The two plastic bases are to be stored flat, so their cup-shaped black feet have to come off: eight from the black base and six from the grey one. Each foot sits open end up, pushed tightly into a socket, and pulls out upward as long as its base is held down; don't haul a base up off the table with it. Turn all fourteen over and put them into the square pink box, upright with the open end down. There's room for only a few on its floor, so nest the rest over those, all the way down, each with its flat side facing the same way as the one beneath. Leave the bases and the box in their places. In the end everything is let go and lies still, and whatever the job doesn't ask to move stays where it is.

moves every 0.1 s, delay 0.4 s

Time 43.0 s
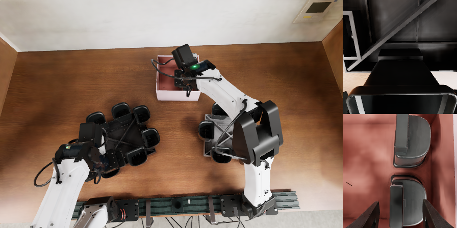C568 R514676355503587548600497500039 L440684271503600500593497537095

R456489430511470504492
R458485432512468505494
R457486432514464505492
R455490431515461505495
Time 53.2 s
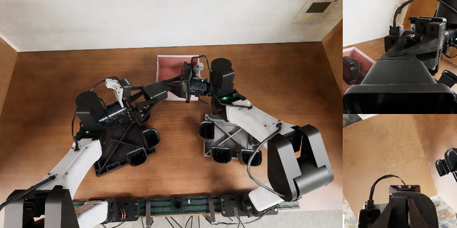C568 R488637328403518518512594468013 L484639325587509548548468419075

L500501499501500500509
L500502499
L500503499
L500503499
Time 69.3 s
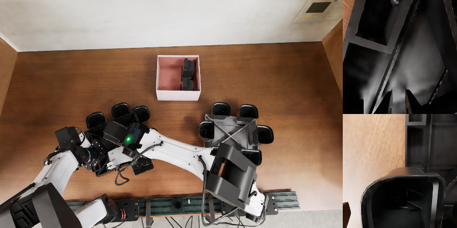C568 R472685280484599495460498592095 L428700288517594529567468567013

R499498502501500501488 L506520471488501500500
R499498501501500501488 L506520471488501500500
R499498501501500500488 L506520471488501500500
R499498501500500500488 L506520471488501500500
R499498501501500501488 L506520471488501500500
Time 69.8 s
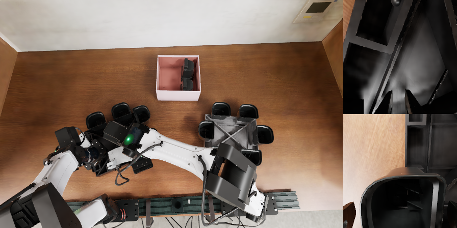C568 R472685280484599495460498592082 L428700288517594529567468567012

R498498502501500501488 L506520471488501500500
R499498501500500500488 L506520471488501500500
R499498501500500500488 L506520471488501500500
R499498501501500501494 L506520471488501500500
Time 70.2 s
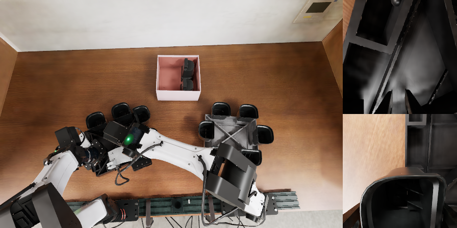C568 R472685280484599495460498592065 L428700288517594529567468567012

R498498501501500501494 L506520471488501500500
R500498501500500500494 L506520471488501500500
R499498501500500500504 L506520471488501500500
R499498501 L506520471488501500500
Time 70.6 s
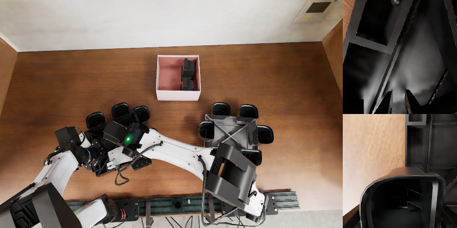C568 R472685280484599495460498592062 L428700288517594529567468567012

R499498501 L506520471488501500500
R499498501 L506520471488501500500
L506520471488501500500
R499498501 L506520471488501500500
L506520471488501500500
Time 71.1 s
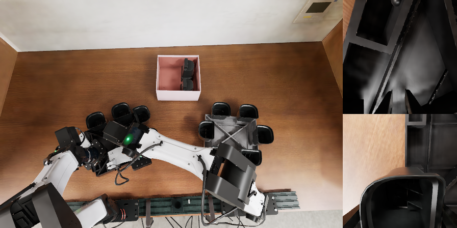C568 R472685280484599495460498592062 L428700288517594529567468567012

L506520471488501500500
L506520471488501500500
L506520471488501500500
L506520471488501500500
R492480503503500506500 L506520471488501500500
R485460505505500511500 L506520471488501500500
R485452506505500513500 L506520471488501500500
R484447505505500514500 L506520471488501500500
R487439505505500514500 L506520471488501500500
R490434504505500512500 L506520471488501500500
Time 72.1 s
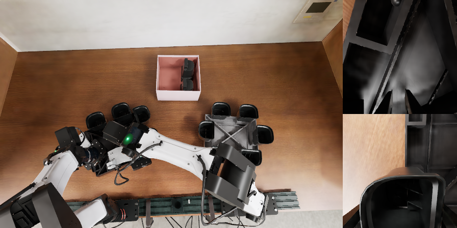C568 R472684280484599495460498592063 L428700288517594529567468567012

R504447498501500501500 L506520471488501500500
R512464496497500491500 L506520471488501500500
R509475504498505503500 L499503496498501502500
R503488514499510517500 L491487521509502504500
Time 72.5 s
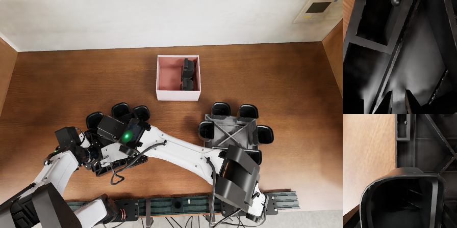C568 R467672282476597499461491591063 L428700288517594529567468567012

R511495512497513523500 L494470515507502503500
R520490507495513525500 L497451510505502502500
R519490504494510526500 L509442525505499492500
R519497502493507526500 L518443546508495483500
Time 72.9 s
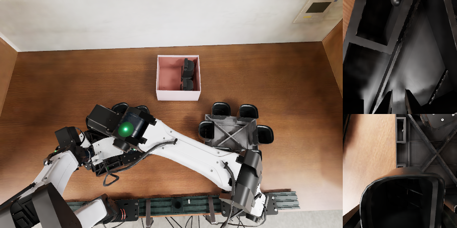C568 R468657282472596501462488592063 L428700289517594529567467567012

R520504508492504525500 L529446554507492472512
R521506511492501524500 L540447552504491466512
R522503517494497525500 L543443551503490463514
R523501519496494526500 L545439550502490461509
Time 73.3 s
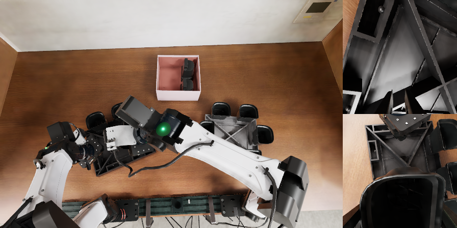C568 R468653290442581511481474595063 L428688291519593530565465567012

R528506523498491525500 L547438546498491458513
R532513525499489524500 L549439544495492456509
R535513518503486521500 L549451539491493455512
R535517509504485518500 L548461534487495454508
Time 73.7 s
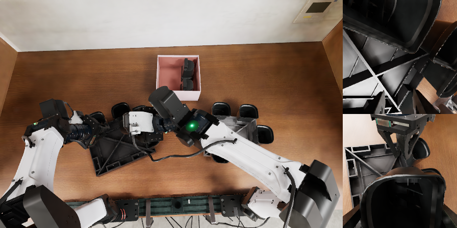C568 R471652301421559516495468595063 L437673307542584535545447572029

R520522495501485511500 L546486520483496457506
R505524487498487507500 L543504510481497460500
R498524483496490503500 L539500502486498472500
R500524483495493500500 L536491496491499482500
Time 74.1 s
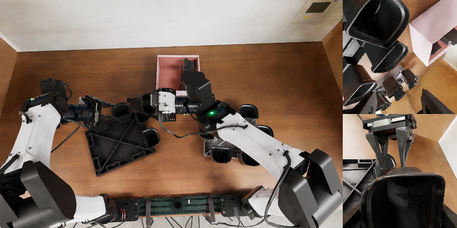C568 R479648318407531518504457590063 L450660320569564534515441579045

R502523484494495498500 L526483497496500489500
R502521486494496498500 L517482496498500492500
R502521487495497498500 L511483497500500494500
R502522488495497498500 L509486497501501496500
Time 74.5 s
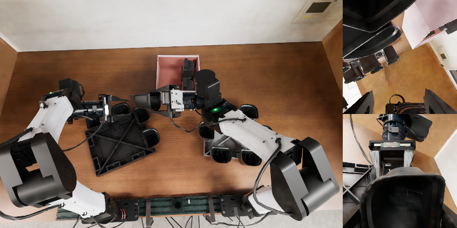C568 R481648320403520512501452588063 L461663323585545528495454589049

R501518490496498498500 L509486497502502496500
R500511493497498499500 L509487498502502497500
R500504496 L507488498502502497500
R500501498 L505492499
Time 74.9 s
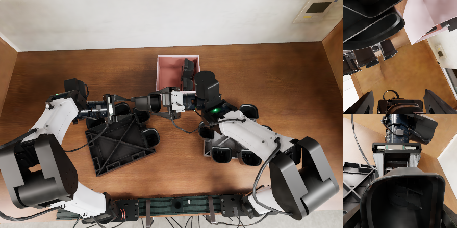C568 R481650318403521510499454589063 L464662323587542527491459591049

L502496500
L501498500
hold
hold
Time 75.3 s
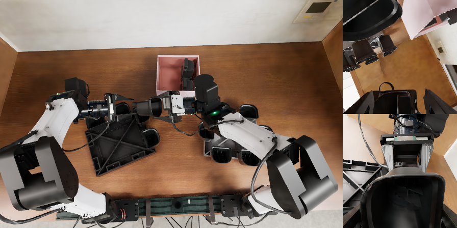C568 R481653316403522507497457590063 L466659322588539527491457590049

hold
hold
L511495500499500503500
L522490499497501504500
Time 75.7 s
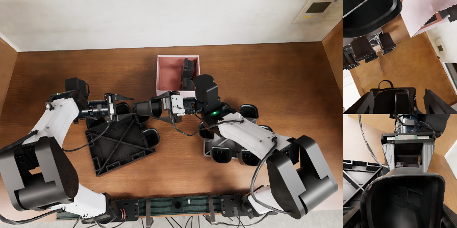C568 R481653316403522507497457590063 L466658322589538526491458590049

L522491498496500504483
L514498498495498502483
L504506500495497502491
L503507498495498500500
L503506497496499500500
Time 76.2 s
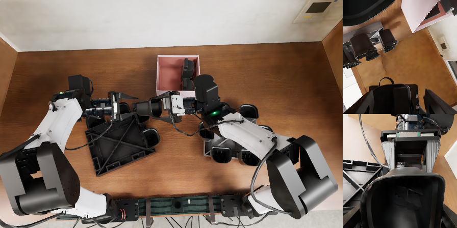C568 R481653316403522507497457590063 L471655321589539524495457590045

L503505497
L503505497
L503505497
L503504497
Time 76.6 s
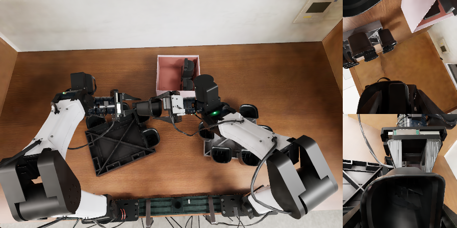C568 R481653316403522507497457590063 L473654322587541525493459591033

L502502498
hold
hold
hold
